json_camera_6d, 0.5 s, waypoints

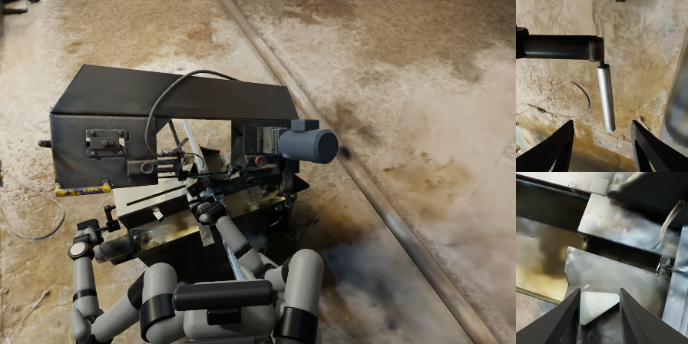R -242 150 1259, -40 5 91, 78 -51 37, 31. L -669 249 1235, -26 14 96, 32 95 -5, 47. Camera 1725, 1 -55 -84
{"right": {"position": [-0.242, 0.150, 1.259], "rotation": [-0.481, -0.861, -0.167, 0.779, -0.507, 0.369], "gripper": 0.031}, "left": {"position": [-0.669, 0.249, 1.235], "rotation": [0.912, -0.293, 0.287, 0.320, 0.946, -0.050], "gripper": 0.047}}

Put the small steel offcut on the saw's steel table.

{"right": {"position": [-0.242, 0.147, 1.263], "rotation": [-0.463, -0.863, -0.204, 0.787, -0.506, 0.352], "gripper": 0.024}, "left": {"position": [-0.669, 0.251, 1.235], "rotation": [0.912, -0.293, 0.288, 0.321, 0.945, -0.057], "gripper": 0.048}}
